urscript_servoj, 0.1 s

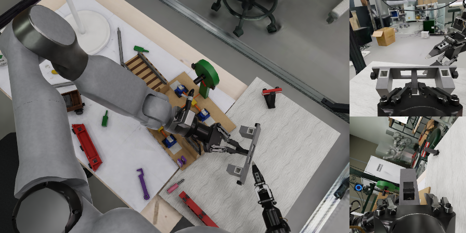R joints -84 67 20 109 75 -31 -17, 398 -14 111, 62 78 -11, 21 -31 -93, 62. L joints 150 35 -68 -106 -59 -27 3, 416 46 100, 34 -85 -40, -94 -32 -11, 12. Camera 91 35 1016, 29 24 -93, 64 -77 0
servoj([-1.4638, 1.1767, 0.3521, 1.9101, 1.3163, -0.5373, -0.3009]) # right
rq_move(75) # right
servoj([2.6235, 0.6056, -1.1886, -1.8566, -1.0350, -0.4642, 0.0514]) # left
rq_move(220) # left

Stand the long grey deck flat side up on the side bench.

servoj([-1.4335, 1.1132, 0.2840, 1.9057, 1.3756, -0.4658, -0.2710]) # right
rq_move(59) # right
rq_move(255) # left
